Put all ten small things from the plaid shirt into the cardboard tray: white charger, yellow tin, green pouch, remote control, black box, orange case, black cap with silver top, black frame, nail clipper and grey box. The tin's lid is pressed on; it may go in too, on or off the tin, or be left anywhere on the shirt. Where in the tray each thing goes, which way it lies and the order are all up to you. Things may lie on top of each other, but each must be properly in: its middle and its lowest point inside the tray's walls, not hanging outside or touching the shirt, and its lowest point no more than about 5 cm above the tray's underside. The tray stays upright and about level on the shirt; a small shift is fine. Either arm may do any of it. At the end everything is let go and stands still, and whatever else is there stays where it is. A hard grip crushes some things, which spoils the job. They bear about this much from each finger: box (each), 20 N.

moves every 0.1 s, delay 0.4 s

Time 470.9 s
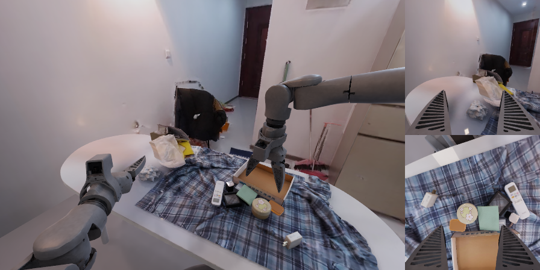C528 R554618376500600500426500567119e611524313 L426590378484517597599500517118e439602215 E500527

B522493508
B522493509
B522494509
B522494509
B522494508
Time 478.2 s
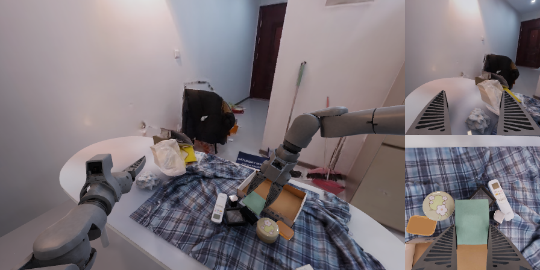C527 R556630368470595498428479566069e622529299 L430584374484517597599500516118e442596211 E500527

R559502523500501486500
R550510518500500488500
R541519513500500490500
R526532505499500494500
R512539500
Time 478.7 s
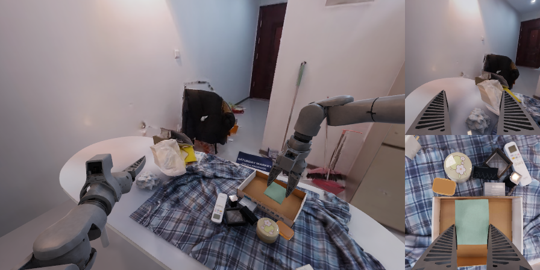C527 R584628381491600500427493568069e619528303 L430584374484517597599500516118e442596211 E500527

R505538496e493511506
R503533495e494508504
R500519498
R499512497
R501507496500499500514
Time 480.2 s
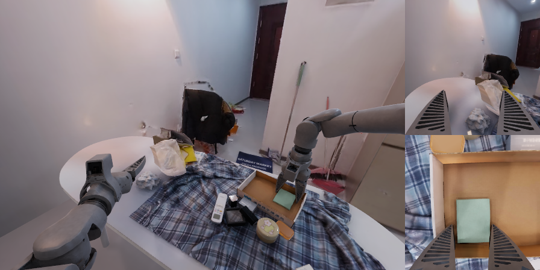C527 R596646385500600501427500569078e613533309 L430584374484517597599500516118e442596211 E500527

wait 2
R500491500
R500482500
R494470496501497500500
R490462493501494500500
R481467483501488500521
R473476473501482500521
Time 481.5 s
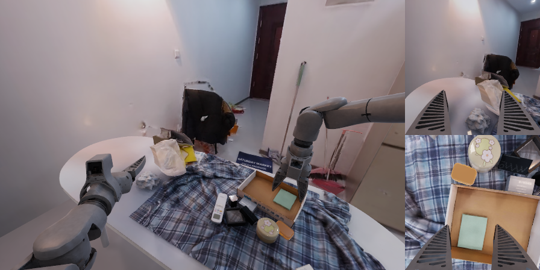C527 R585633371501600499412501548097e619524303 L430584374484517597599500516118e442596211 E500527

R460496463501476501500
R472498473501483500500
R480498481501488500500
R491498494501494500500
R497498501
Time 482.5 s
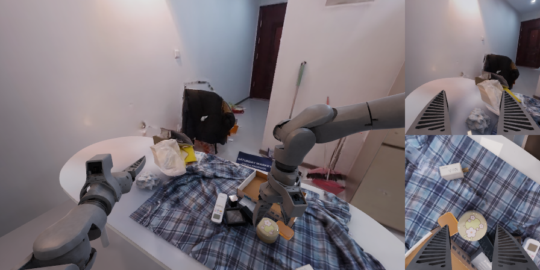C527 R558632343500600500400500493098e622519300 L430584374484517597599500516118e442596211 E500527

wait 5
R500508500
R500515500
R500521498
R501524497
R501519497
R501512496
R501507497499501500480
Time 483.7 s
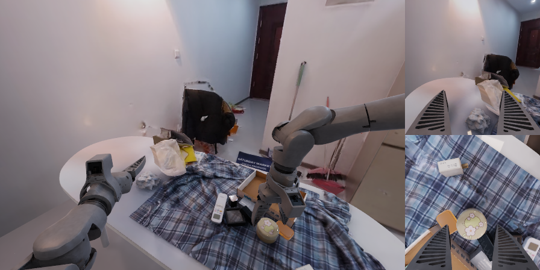C527 R558636344500600501400500492098e621520300 L430584374484517597599500516118e442596211 E500527

R502505497499501500480
R502504497499500499484
R502504497
R502503497
R502503497
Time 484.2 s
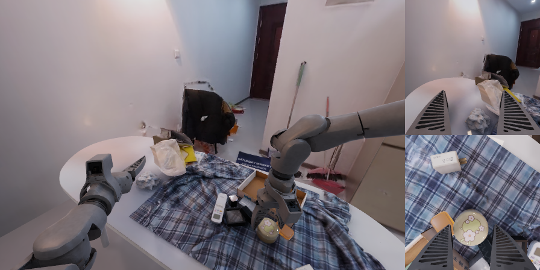C527 R557640344499600501400500493077e620522301 L430584374484517597599500516118e442596211 E500527

R501498495499501500506
R500493493
R500482493
R500475495
R500477497
R500482498
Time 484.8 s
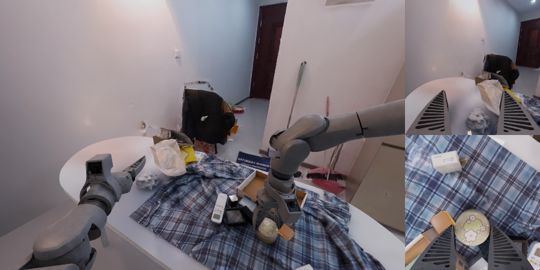C527 R557639344500600501400500492076e620521301 L430584374484517597599500516118e442596211 E500527

R500490498
R500496498e500492499
R499499497e500494500
R499499498
R499500498
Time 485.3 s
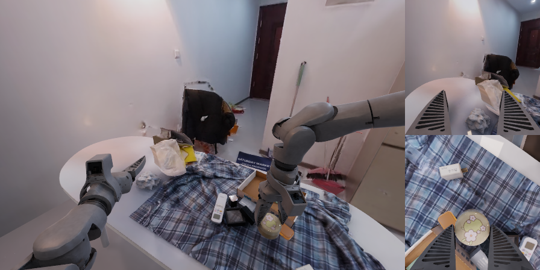C527 R557630343500600501400500493076e622518300 L430584374484517597599500516118e442596211 E500527

R499501498
R499501498
hold
hold
R505496505
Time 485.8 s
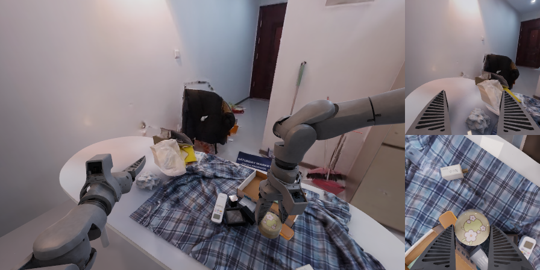C527 R557630342500600501400500493076e622517299 L430584374484517597599500516118e442596211 E500527

R511492510
R522488522
R529487530501501500500
R537491539
R541496543501501500500
R545500543
R545502541499501499500
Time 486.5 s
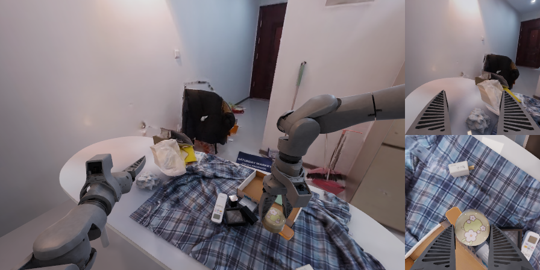C527 R565626349500600500400500494076e621516300 L430584374484517597599500516118e442596211 E500527

R540505536
R535509531
R525519520
R517528510499501500500
R508528502
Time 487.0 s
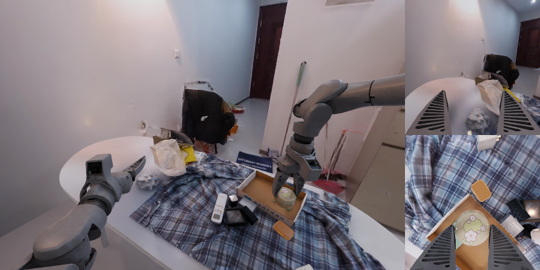C527 R584624372500600502400500496076e617519305 L430584374484517597599500516118e442596211 E500527

R504525498
R501516499
R501509500e497497503
R502503501500500499514e497493503
R503498504501499499511
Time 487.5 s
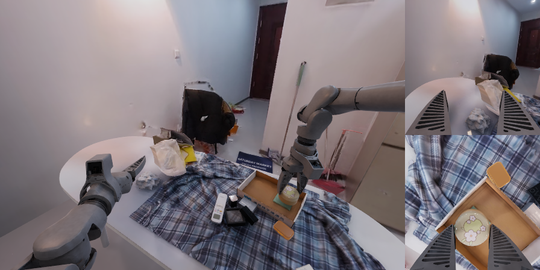C527 R591635378499600501400499497076e612524310 L430584374484517597599500516118e442596211 E500527

R502499502500500499507
R503500501
R502500500
R502501498
R501501498
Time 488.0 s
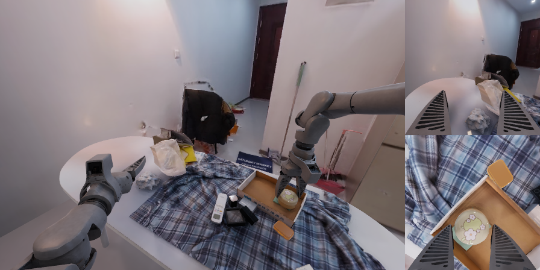C527 R591637378499600501400499497085e611525311 L430584374485517597599500516118e442596211 E500527

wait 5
R499493498500502500500
R497486495500504500500
R493480489501512500496
R489478482502520500500
R485484474502528500500
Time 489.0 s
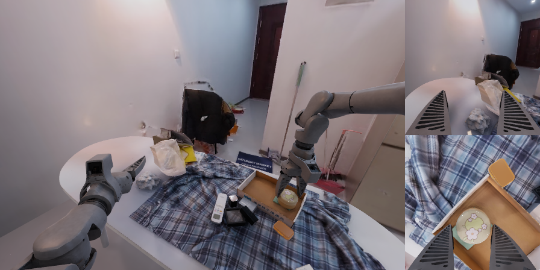C527 R591636377500600499400500497085e613523309 L430584374484517597599500516118e442596211 E500527

R481491470502533500500
R479496466502536500500
R478497464502536500500
R479500466502534501500
R481504470502531501500
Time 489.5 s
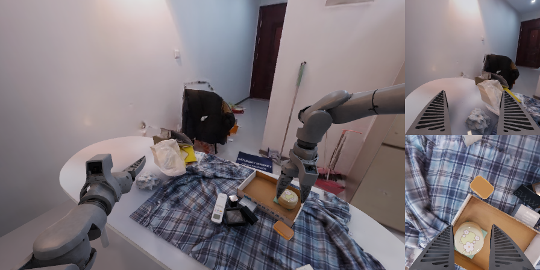C527 R585631364501600499406501534082e621518299 L430584374484517597599500516118e442596211 E500527

R487504479501522500500e504495491
R491502485500515500500e500490498
R496497500502507499500
R499497503
R500499503
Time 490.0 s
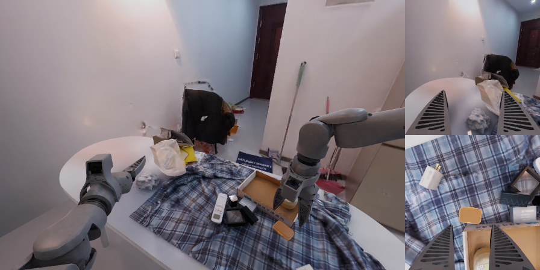C527 R576633346500600499437501578082e629519287 L430584374484517597599500516118e442596211 E500527

R500499503
R500499503
R500499503
R500499502
hold
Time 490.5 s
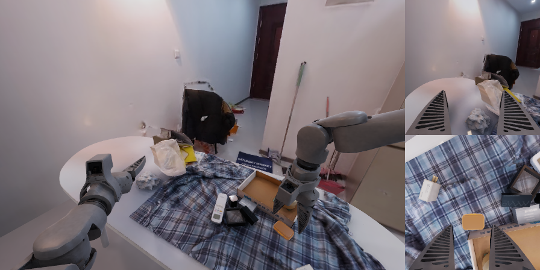C527 R575632345501600500442501581082e629517287 L430584374484517597599500516118e442596211 E500527

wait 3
R500507501
R499515501500499500500
R500524499
R501530498
R502527498
R502523498
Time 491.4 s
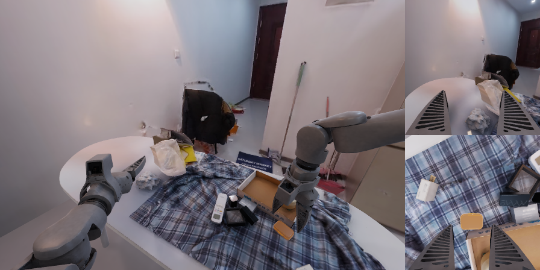C527 R574634346500600501442500581082e629517287 L430584374484517597599500516118e442596211 E500527

R501514499
R501508500
R501503502500499500482
R501502502500499500482
R500501501501499500486
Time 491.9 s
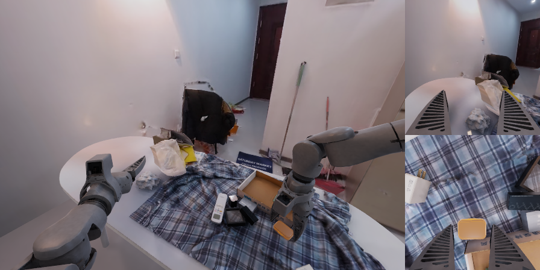C527 R574645345500600500442500581082e627520290 L430584374484517597599500516118e442596211 E500527

R500501501501499500495
R500500501500500500495
R501500500500500500495
R498495498500500500506
R496490497
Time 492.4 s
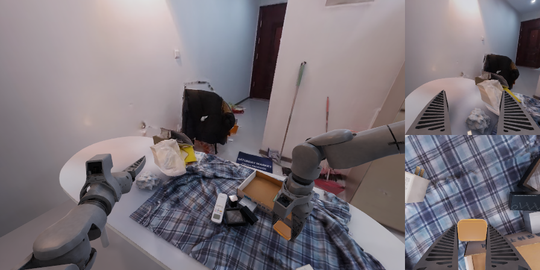C527 R574646346500600501441500581062e627520291 L430584374484517597599500516118e442596211 E500527

R497480499
R498473499
R498475500
R499480501
R500489500
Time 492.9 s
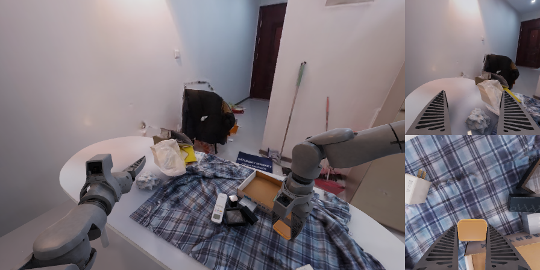C527 R574643345501600500441500581062e628520290 L430584374484517597599500516118e442596211 E500527

R500496499e500494500
R500499498e499495501
R499498501
hold
hold
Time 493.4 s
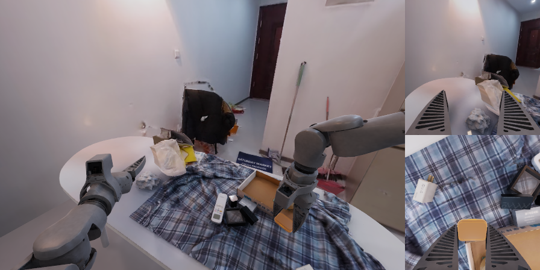C527 R573635345500600500441500581062e628517288 L430584374484517597599500516118e442596211 E500527

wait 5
R498496507500499500500
R495493514500498500500
R491490530500496500500
R488492537499495500500
R486497546499494499500
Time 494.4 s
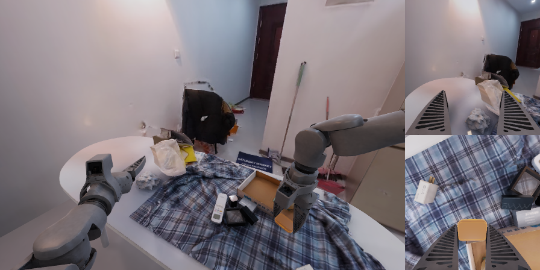C527 R573634345500600500441500581062e627516290 L430584374484517597599500516118e442596211 E500527

R484502550499493499500
R483504551499493499500
R483505549499493499500
R485511542499493499500
R487516535498494499500
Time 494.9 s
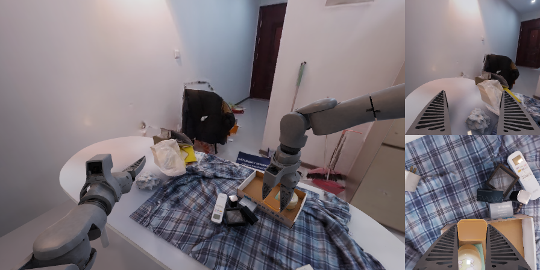C527 R566629367499600502435498576062e618514303 L430584374484517597599500516118e442596211 E500527

R491525520498497499500
R494532509
R497531501
R499526500
R500516499e496504502
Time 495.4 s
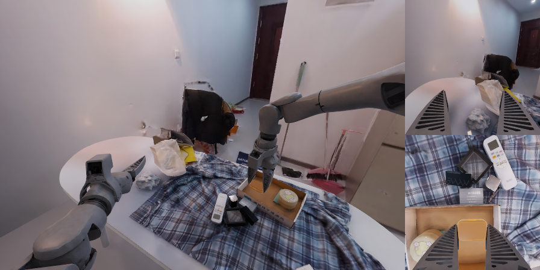C527 R559634388500600501428500569062e603521317 L430584374484517597599500516118e442596211 E500527

R501510499e497500502
R500503500500499500514
R500500501500499500513
R501501500500500500509
hold
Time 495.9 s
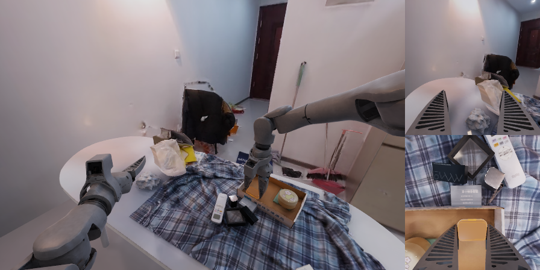C527 R558644388500600500428500569062e598527320 L430584374484517597599500516118e442596211 E500527

R502501499
R502501499
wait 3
R501492500
R500483500
R498472493500501503500
R495466485500502506500
R492474470499505513513
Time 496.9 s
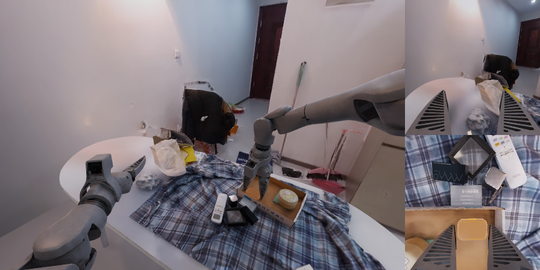C527 R558644388500600500427500569073e599525319 L430584374484517597599500516118e442596211 E500527

R489485459498507518513
R488493452497508520508
R487495451497508520500
R489497461498506516500
R491496472498504512500
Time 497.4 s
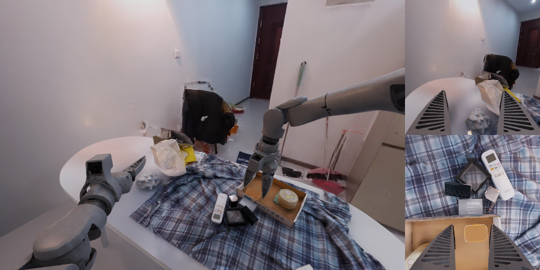C527 R555633376484599498432490572083e610520311 L430584374484517597599500516118e442596211 E500527

R495497487499502507500
R498498496e504506493
R498499500
R498500499
hold
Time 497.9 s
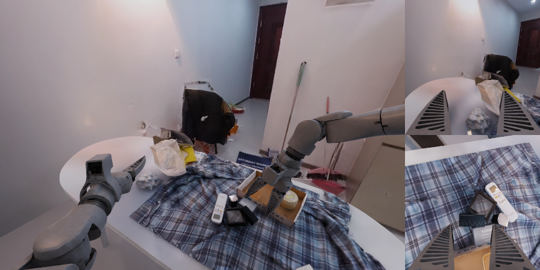C527 R551632360462592497442479579084e624522296 L430584374484517597599500516118e442596211 E500527

hold
hold
hold
hold
R498506499
R496511499
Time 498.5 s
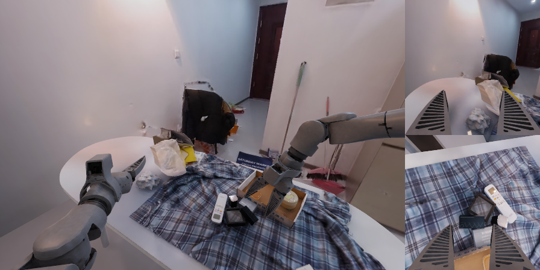C527 R550632360460592497443478579084e625524294 L430584374484517597599500516118e442596211 E500527

R492518500
R491522500
R493521500
R494517501
R497511502
R499506502
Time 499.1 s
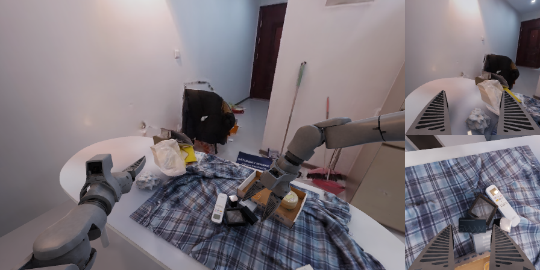C527 R547637359460592496442478579084e624525296 L430584374484517597599500516118e442596211 E500527

R500503502501501499483
R500501503501501499483
R500500502500500500485
R501500502
hold
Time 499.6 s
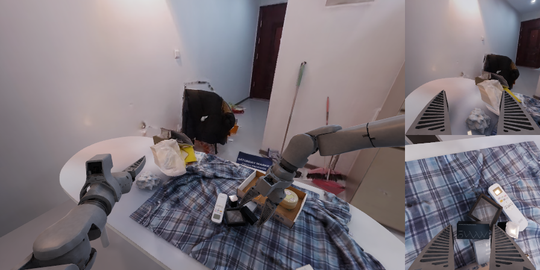C527 R546642359461592496442478579077e623527298 L430584374484517597599500516118e442596211 E500527

R499499500
R500494500
R500489500
R499479501
R500472502
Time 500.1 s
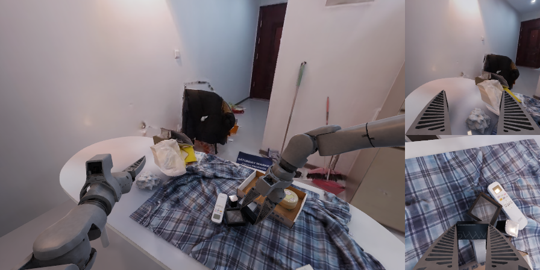C527 R546643359461592497442478579063e623526298 L430584374484517597599500516118e442596211 E500527

R500474503
R500479504e504498493
R500489503e503502495
R501498500
R502502498
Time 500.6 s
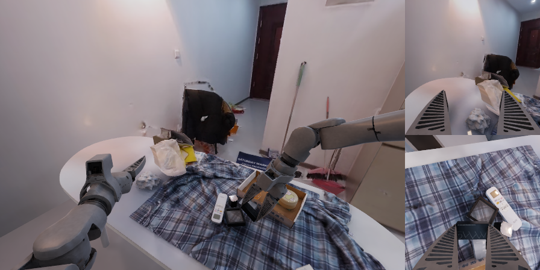C527 R546634358461592496442479578063e624525297 L430584374484517597599500516118e442596211 E500527

hold
hold
hold
R511494502501499496500
R520488503502498493500
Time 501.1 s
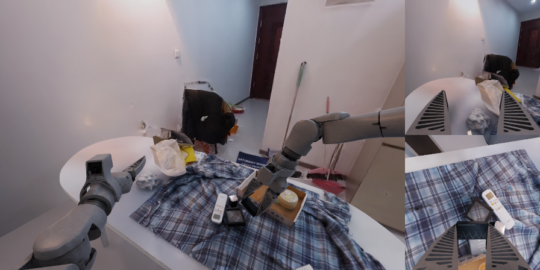C527 R545631359461592497442478579063e624523295 L430584374484517597599500516118e442596211 E500527

R535482508503496488500
R549481510503494483500
R554487512504494481500
R555494513504494481500
R544508509502495485500
R534518508501495488500
R519531503500497493500
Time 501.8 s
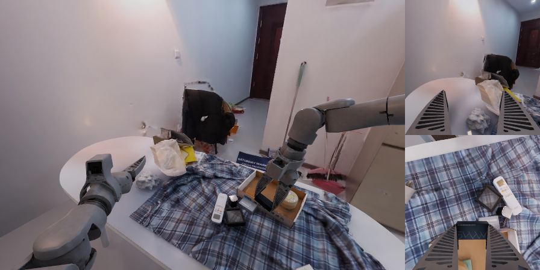C527 R564625362483599499432489573063e624519296 L430584374484517597599500516118e442596211 E500527

R506539498
R501537496
R502532497
R502520498
R502512498
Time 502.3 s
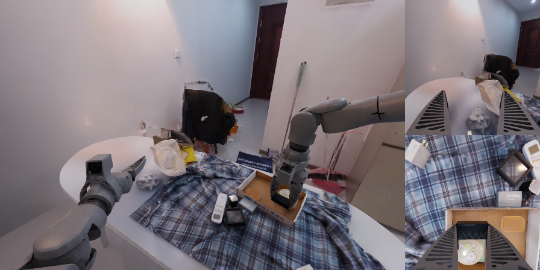C527 R578635366500600501427499568063e622519298 L430584374484517597599500516118e442596211 E500527

R502506499500500500514
R502504499500500500514
R502502499500500500509
R501502499
R501502499
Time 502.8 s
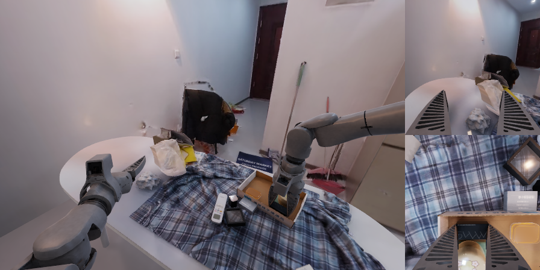C527 R578643366500600501427500568067e621522300 L430584374484517597599500516118e442596211 E500527

hold
hold
hold
hold
R500491500
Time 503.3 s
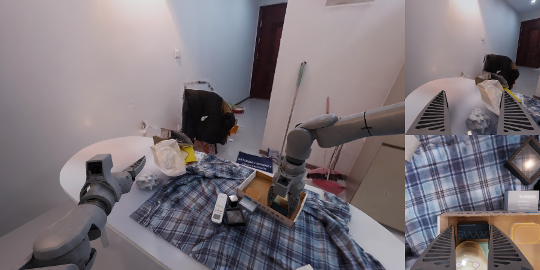C527 R578644365500600501427500568074e621522300 L430584374484517597599500516118e442596211 E500527

R500483500
R495471502500498500500
R489463502500495501500
R474468507500486501474
R462476511500479501474
R451488513500473500487
R445497512500469500500
R441501512500466500500
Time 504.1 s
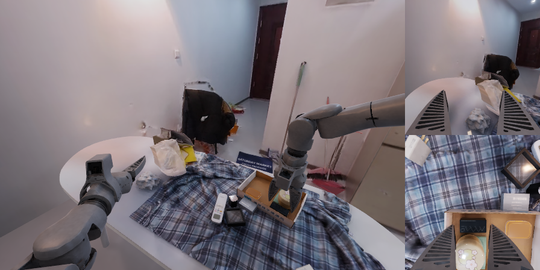C527 R575632366501600500421500562062e619518302 L430584374484517597599500516118e442596211 E500527

R440502511499465500500e451503537
R444506510499468499500
R449508509499471499500
R462507505499479500500
R473505502499485500500
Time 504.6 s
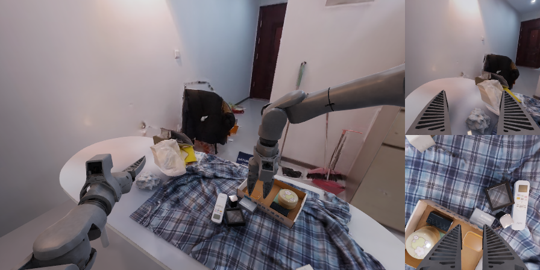C527 R549629373500600501401500514047e604517316 L430584374484517597599500516118e442596211 E500527

R486502500499493500500
R492500499
R496499499
R496498498
R497498498
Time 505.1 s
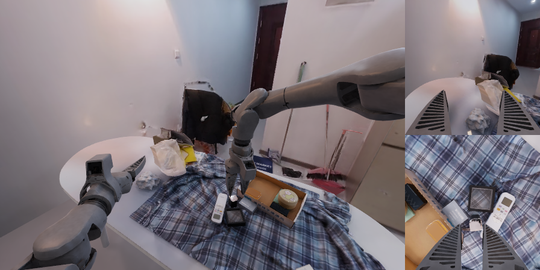C527 R534632376501600501402501481047e588521325 L430584374484517597599500516118e442596211 E500527

R497498499
R497498499
R498499499
hold
hold
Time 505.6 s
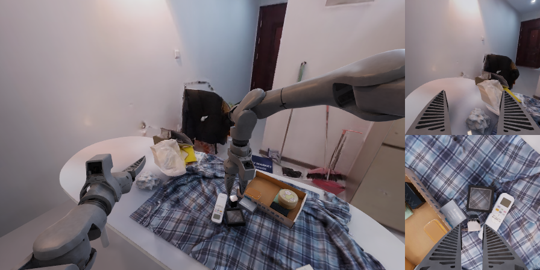C527 R533632376501600500402501481047e586521325 L430584374484517597599500516118e442596211 E500527

hold
R500500500501497500500
R500500500501494500500
R501508501500493500500
R501516501500494500500
R501521499500497500500
R500521498
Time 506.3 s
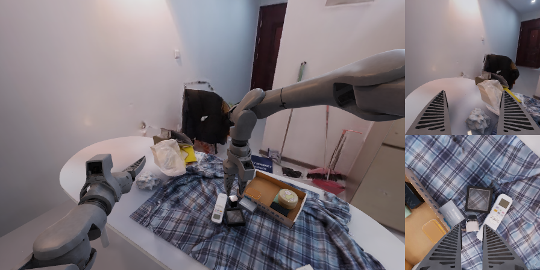C527 R533632376500600501403501477047e586522325 L430584374484517597599500516118e442596211 E500527

R500515500
R500509501
R501504502500500500485
R501502502500500500485
R501502502500500500486
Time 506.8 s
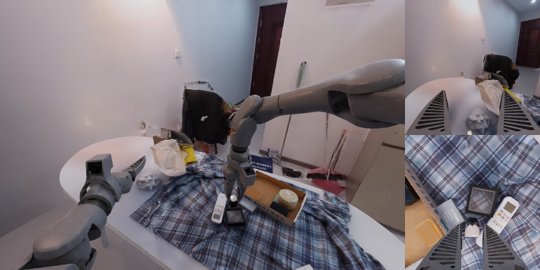C527 R533639375500600500404500472047e585525325 L430584374484517597599500516118e442596211 E500527

R501502501500499500495
R501502501500499500495
R501501500
R500496499500500499506
R499491497
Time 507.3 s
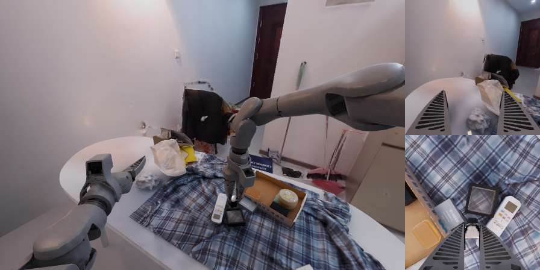C527 R533640376500600500404500472031e585526326 L430584374484517597599500516118e442596211 E500527

R498480496
R500473499
R502475501
R503480501
R503489500
